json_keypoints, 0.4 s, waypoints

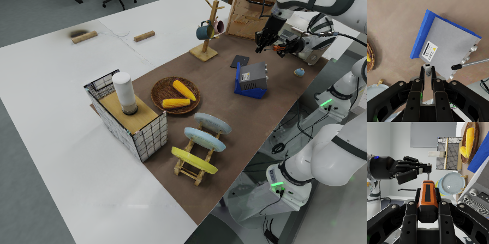R 435 -56 240, 34 93 12, 5 11 -99, 25. L 491 95 261, 5 12 -99, -59 -80 -12, 13. Camera 254 958 743, 34 -44 -83, -72 -69 8
{"right": {"points": [394.3, -168.0, 225.8, 434.2, -58.5, 262.4, 436.4, -53.6, 217.9]}, "left": {"points": [484.7, 81.1, 379.7, 480.9, 81.7, 258.7, 500.5, 108.4, 262.8]}}

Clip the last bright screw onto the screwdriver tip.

{"right": {"points": [394.2, -167.3, 225.6, 434.4, -56.4, 250.0, 435.5, -54.2, 229.9]}, "left": {"points": [482.6, 80.9, 380.3, 477.8, 92.7, 260.6, 497.9, 93.0, 261.5]}}
